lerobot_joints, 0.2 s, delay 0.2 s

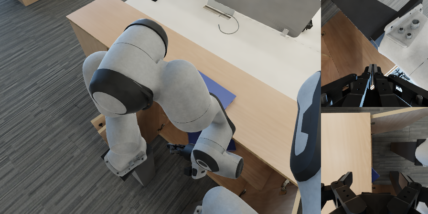R joints -1 -42 1 -142 0 100 46, 329 -254 720, 0 -2 -100, -100 2 0, 85. L joints -36 1 -32 -154 11 104 9, 105 91 443, -11 77 -62, -72 37 59, 1. Camera -128 -54 1278, 37 33 -87, 67 -75 0
{"right_j1.pos": -0.9, "right_j2.pos": -42.2, "right_j3.pos": 1.0, "right_j4.pos": -142.1, "right_j5.pos": -0.5, "right_j6.pos": 99.8, "right_j7.pos": 46.0, "right_grip.pos": 100, "left_j1.pos": -36.5, "left_j2.pos": 1.3, "left_j3.pos": -31.9, "left_j4.pos": -154.1, "left_j5.pos": 10.9, "left_j6.pos": 104.2, "left_j7.pos": 8.6, "left_grip.pos": 2}

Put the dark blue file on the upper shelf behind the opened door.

{"right_j1.pos": -0.9, "right_j2.pos": -42.2, "right_j3.pos": 1.0, "right_j4.pos": -142.1, "right_j5.pos": -0.5, "right_j6.pos": 99.8, "right_j7.pos": 46.0, "right_grip.pos": 100, "left_j1.pos": -36.5, "left_j2.pos": 12.4, "left_j3.pos": -29.4, "left_j4.pos": -148.3, "left_j5.pos": 24.5, "left_j6.pos": 107.2, "left_j7.pos": 28.3, "left_grip.pos": 0}
